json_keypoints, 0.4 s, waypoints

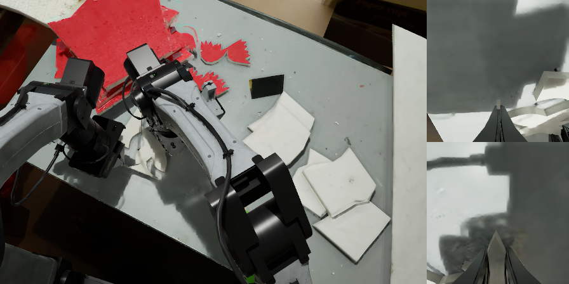R 332 136 18, 6 5 -100, -65 -76 -7, 17. L 250 223 28, 3 -23 -97, 99 -10 5, 1. Camera 63 -24 800, 34 10 -94, 28 -96 0
{"right": {"points": [324.9, 130.3, 137.5, 343.7, 150.3, 19.2, 319.5, 122.2, 16.4]}, "left": {"points": [247.4, 250.2, 144.7, 260.9, 221.9, 28.4, 239.9, 223.9, 27.4]}}

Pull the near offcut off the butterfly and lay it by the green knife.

{"right": {"points": [323.3, 128.3, 149.2, 339.1, 144.5, 30.9, 324.9, 128.0, 28.8]}, "left": {"points": [210.5, 239.1, 166.7, 219.1, 209.9, 50.2, 199.3, 212.4, 49.8]}}
